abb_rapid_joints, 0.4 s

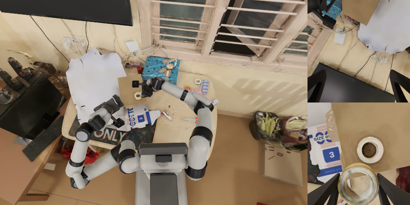R joints -61 14 -56 -92 15 57 -55, 475 112 221, 1 44 -90, 100 -2 0, 51. L joints 41 73 126 -140 30 -35 -92, 280 254 468, 77 2 -63, -35 85 -40, 89. Camera -153 21 1267, 47 2 -88, -1 -100 -2
T_ROB_R: MoveAbsJ [-60.9,14.0,-56.2,-92.3,14.5,56.9,-55.1], vmax, fine, tool0;
T_ROB_R: g_MoveTo 50.6;
T_ROB_L: MoveAbsJ [41.3,73.0,125.7,-139.9,29.9,-34.9,-91.9], vmax, fine, tool0;
T_ROB_L: g_MoveTo 89.4;

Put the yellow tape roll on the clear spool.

T_ROB_R: MoveAbsJ [-60.7,4.9,-55.9,-81.6,10.9,54.4,-56.0], vmax, fine, tool0;
T_ROB_R: g_MoveTo 38.2;
T_ROB_L: g_MoveTo 89.3;
